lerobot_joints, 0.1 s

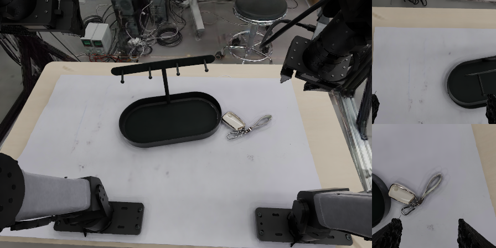R joints 8 73 73 -73 1 27, 259 -198 198, 29 3 -96, -33 -94 -13, 49. L joints 13 76 98 -83 6 11, 274 275 309, 49 1 -87, 0 -100 -1, 94. Camera -78 11 561, 52 5 -85, 5 -100 -3
{"right_j1.pos": 7.5, "right_j2.pos": 73.3, "right_j3.pos": 73.1, "right_j4.pos": -72.5, "right_j5.pos": 0.8, "right_j6.pos": 27.0, "right_grip.pos": 53, "left_j1.pos": 12.9, "left_j2.pos": 76.0, "left_j3.pos": 98.1, "left_j4.pos": -83.2, "left_j5.pos": 6.2, "left_j6.pos": 10.7, "left_grip.pos": 100}

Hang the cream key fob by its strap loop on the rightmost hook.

{"right_j1.pos": 11.4, "right_j2.pos": 74.5, "right_j3.pos": 66.8, "right_j4.pos": -67.2, "right_j5.pos": 1.5, "right_j6.pos": 43.6, "right_grip.pos": 34, "left_j1.pos": 12.9, "left_j2.pos": 76.0, "left_j3.pos": 98.1, "left_j4.pos": -83.2, "left_j5.pos": 6.2, "left_j6.pos": 10.7, "left_grip.pos": 100}
